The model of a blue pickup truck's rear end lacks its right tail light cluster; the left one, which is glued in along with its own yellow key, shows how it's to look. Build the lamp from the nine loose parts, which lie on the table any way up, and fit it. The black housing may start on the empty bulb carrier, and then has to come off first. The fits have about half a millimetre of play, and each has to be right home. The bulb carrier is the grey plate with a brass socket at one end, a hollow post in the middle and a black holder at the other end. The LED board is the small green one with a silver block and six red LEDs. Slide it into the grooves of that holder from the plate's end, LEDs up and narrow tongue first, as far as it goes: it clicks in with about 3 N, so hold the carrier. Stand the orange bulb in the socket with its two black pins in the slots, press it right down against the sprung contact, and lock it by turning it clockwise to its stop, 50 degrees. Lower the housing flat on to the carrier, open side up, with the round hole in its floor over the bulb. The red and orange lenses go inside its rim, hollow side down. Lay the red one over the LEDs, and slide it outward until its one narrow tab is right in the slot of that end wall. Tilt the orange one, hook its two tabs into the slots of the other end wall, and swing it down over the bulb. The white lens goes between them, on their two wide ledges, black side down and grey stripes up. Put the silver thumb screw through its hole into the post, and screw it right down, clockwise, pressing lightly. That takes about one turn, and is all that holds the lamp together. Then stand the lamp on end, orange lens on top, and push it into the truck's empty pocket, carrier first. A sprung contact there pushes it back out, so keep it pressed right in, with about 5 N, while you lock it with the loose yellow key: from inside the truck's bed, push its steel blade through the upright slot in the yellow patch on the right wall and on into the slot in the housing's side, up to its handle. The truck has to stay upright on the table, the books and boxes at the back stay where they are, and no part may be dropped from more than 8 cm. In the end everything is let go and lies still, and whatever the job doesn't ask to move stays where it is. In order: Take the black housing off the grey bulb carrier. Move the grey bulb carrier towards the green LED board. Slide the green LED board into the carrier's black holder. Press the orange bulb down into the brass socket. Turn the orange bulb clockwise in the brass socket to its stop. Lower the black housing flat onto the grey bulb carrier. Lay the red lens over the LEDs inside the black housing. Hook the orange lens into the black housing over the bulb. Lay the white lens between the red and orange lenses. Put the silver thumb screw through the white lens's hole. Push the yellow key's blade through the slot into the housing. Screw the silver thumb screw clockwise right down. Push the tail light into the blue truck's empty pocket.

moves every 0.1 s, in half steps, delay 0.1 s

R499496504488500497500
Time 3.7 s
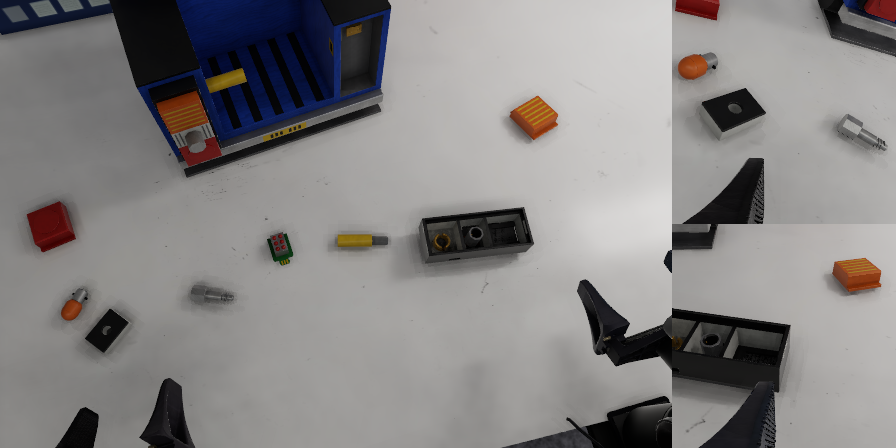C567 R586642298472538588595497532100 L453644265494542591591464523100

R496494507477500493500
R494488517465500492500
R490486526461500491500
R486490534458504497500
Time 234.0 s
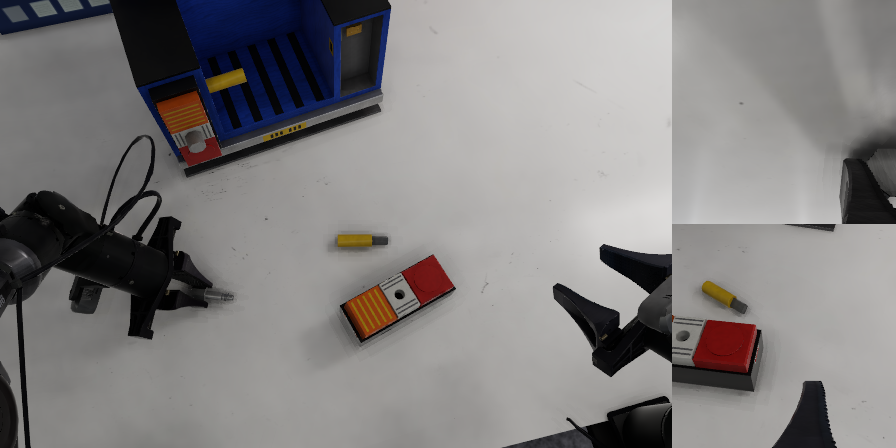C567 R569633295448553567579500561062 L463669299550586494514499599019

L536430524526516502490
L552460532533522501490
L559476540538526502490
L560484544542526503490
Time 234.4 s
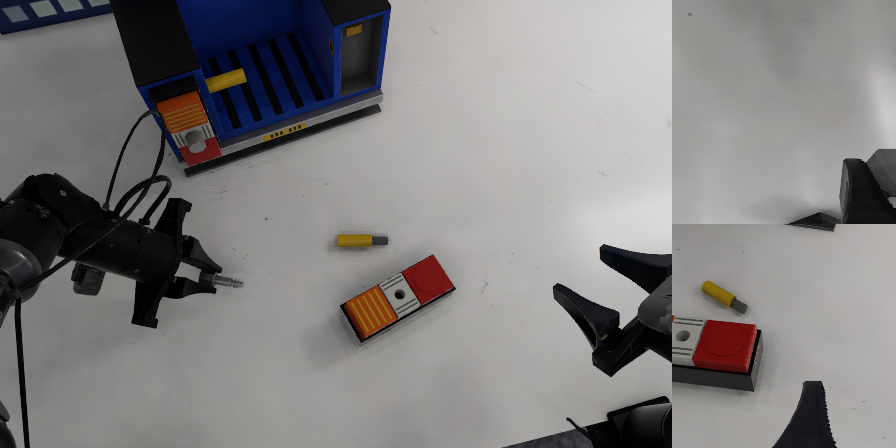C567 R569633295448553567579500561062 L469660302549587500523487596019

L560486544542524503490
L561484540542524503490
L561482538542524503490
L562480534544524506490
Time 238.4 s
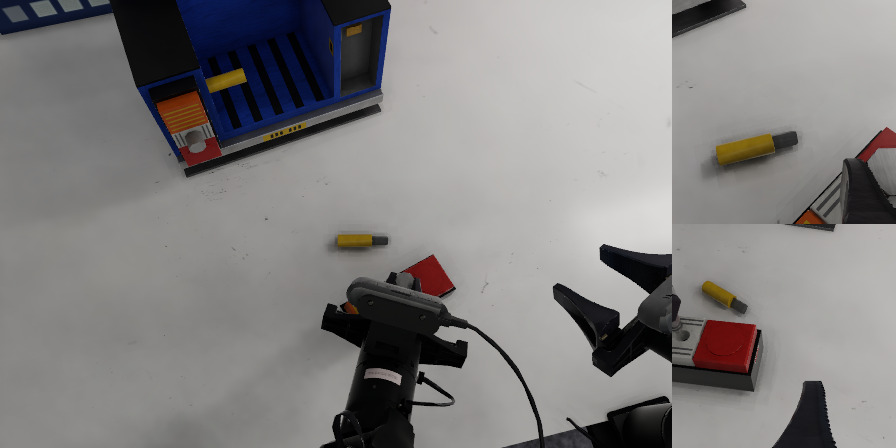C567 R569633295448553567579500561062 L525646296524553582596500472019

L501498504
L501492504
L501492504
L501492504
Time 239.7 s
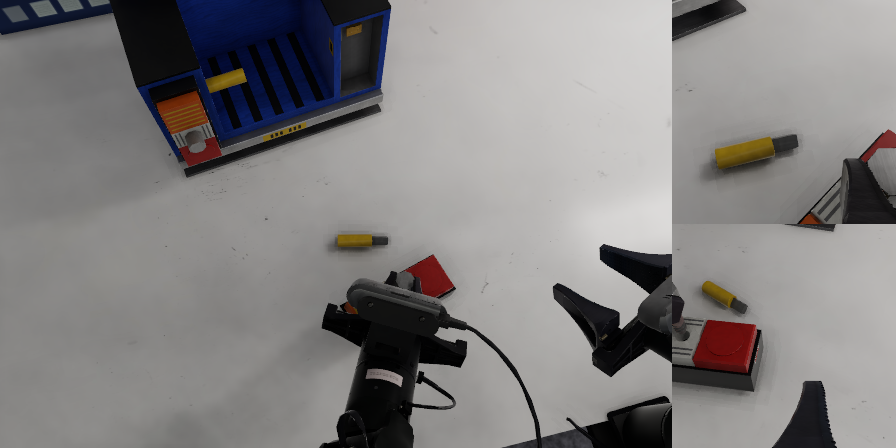C567 R569633295448553567579500561062 L526646296524551583596501472019

L500516498
L500516498
L500516500
L498516500
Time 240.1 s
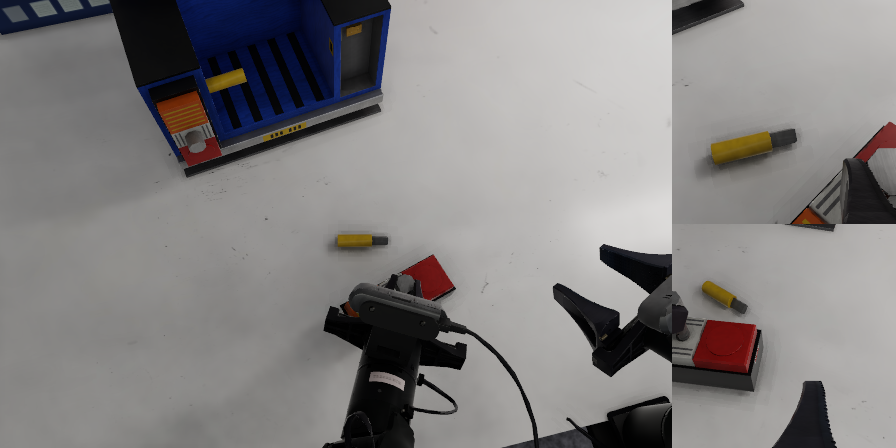C567 R569633295448553567579500561062 L526648296524550583596501472019

L498518500
L498524498
L500500500500500500490
L500500500
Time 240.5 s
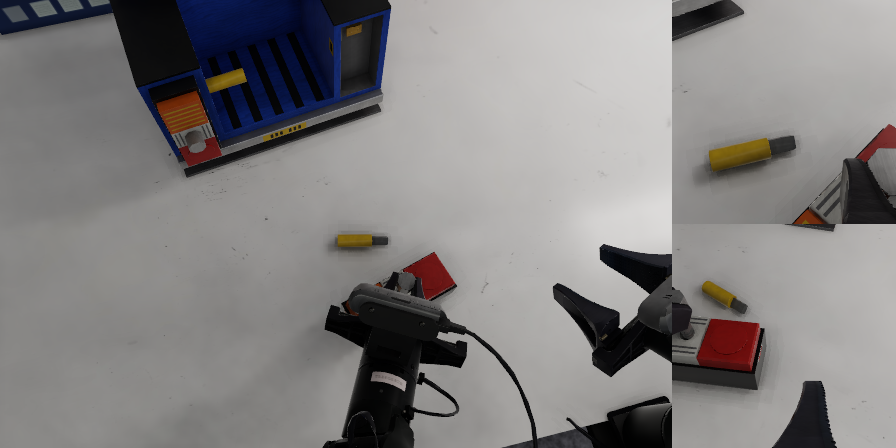C567 R569633295448553567579500561062 L526648297524548584596500472019

L500504498
L498504498
L498500498500500500490
L497498495
L495502493
L493506492
L493510494
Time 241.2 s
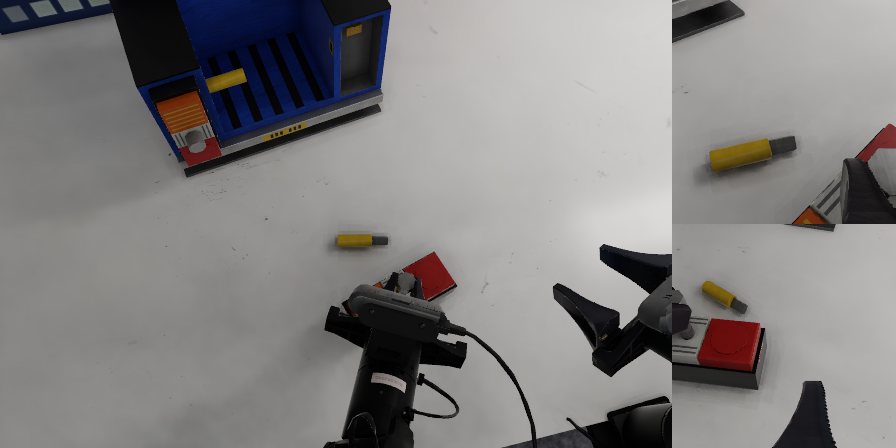C567 R569633295448553567579500561062 L526649296524548584596501472019

L494512499
L496514499
L496518501
L496520501
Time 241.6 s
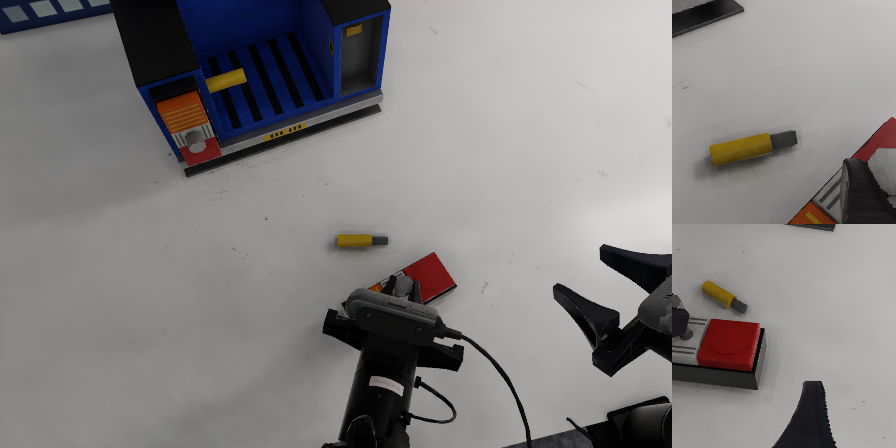C567 R569633295448553567579500561062 L526650296525547585596500472019

L495522503
L497518503
L498518502
L498518502
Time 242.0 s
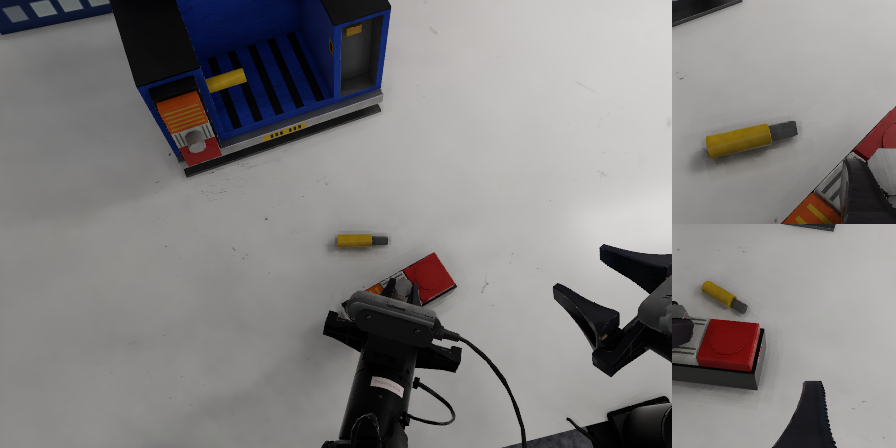C567 R569633295448553567579500561062 L526653296525548584596500471020

L495516503
L495516503
L498520502
L498520500
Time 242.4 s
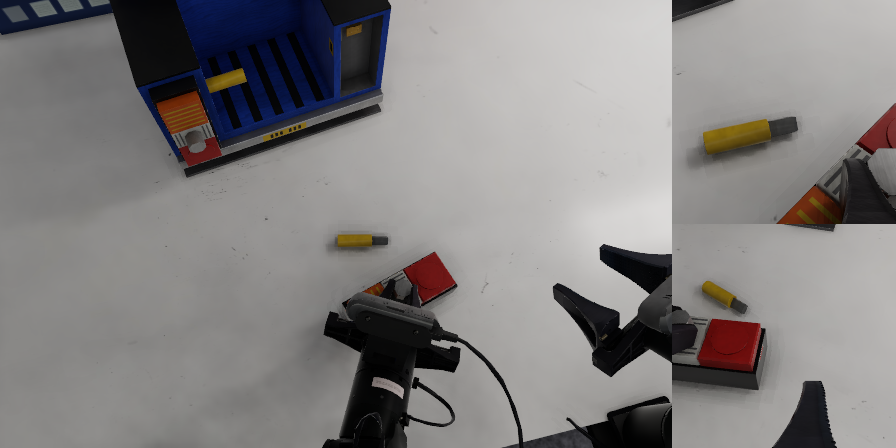C567 R569633295448553567579500561062 L526654297525547585596500472020

L496520499
L497520497495498503490
L495520497493498503490
L495518497493498503490
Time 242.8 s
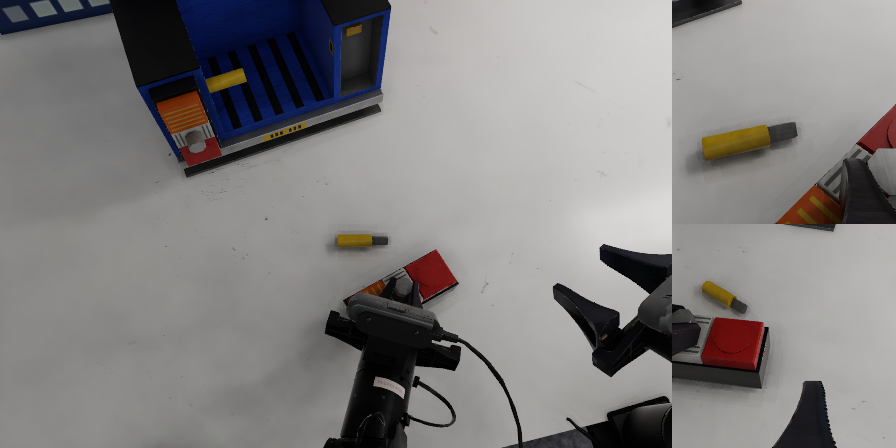C567 R569633295448553567579500561062 L526654297525545586596500472020

L495518497493500503490
L495520497493500503490
L497518495493500503490
L497516495493500503490
L500500500500500500490
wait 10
L500502500500500500517
L500502500500500500517
L500500500500500500512
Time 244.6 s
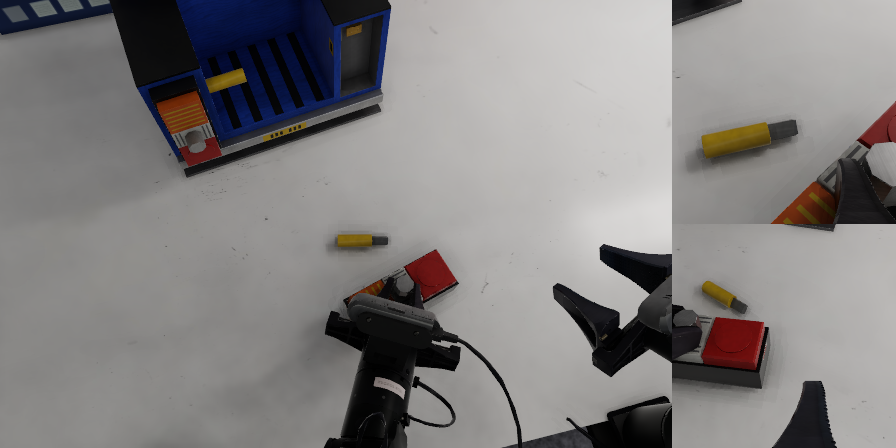C567 R569633295448553567579500561062 L526656297525546585596501472035

L500488502
L500490502
L500490502
L500490502
L500492502
L500492500
L492472480501498496500
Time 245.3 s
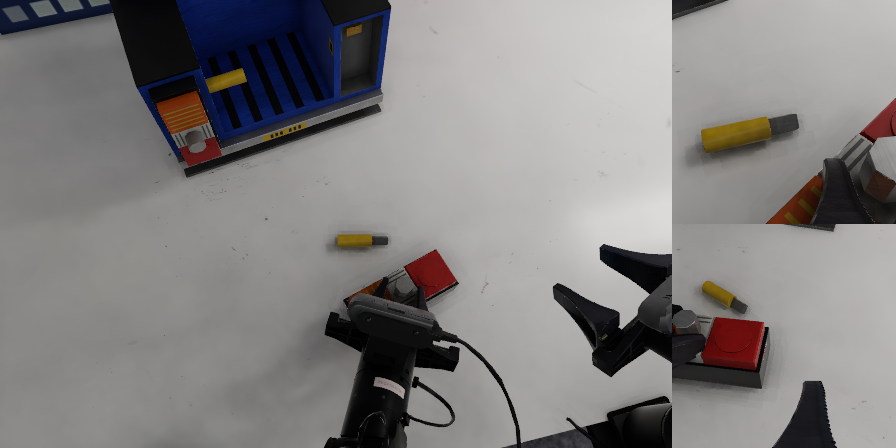C567 R569633295448553567579500561062 L526656297525546585596501472036

L485450458
L506448464496510499500
L531454480489522504500
L555470510486536509500
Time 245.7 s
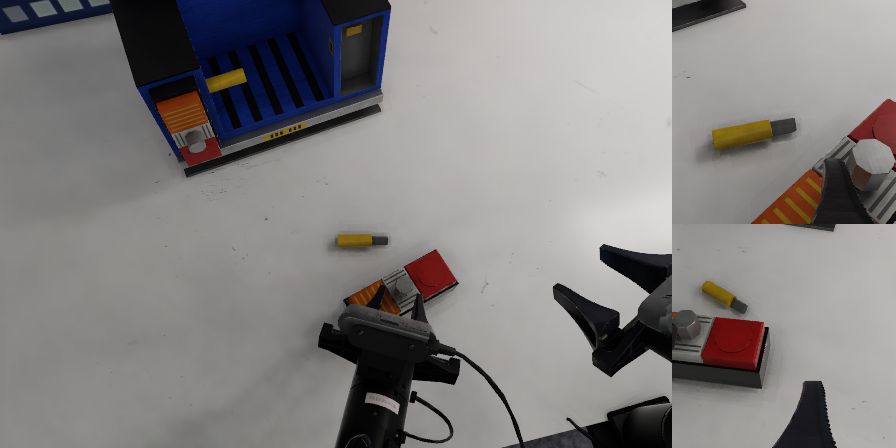C567 R569633295448553567579500561062 L526648292528548583595499469036

L566478533487544511500
L562482545491546514500
L556484545493548515500
L543488544496550520500
